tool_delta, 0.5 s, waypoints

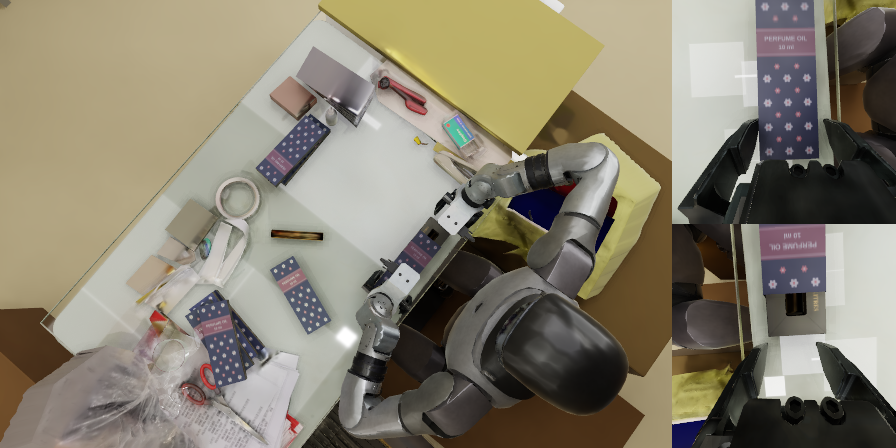R 239 1112 163, -27 91 -31, -74 1 68, 54. L 120 1114 20, 35 87 33, 73 -3 -68, 71. Camera 1131, -1 99 14, 100 1 0

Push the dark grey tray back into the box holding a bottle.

R497500500500500500488 L495492499503498500487
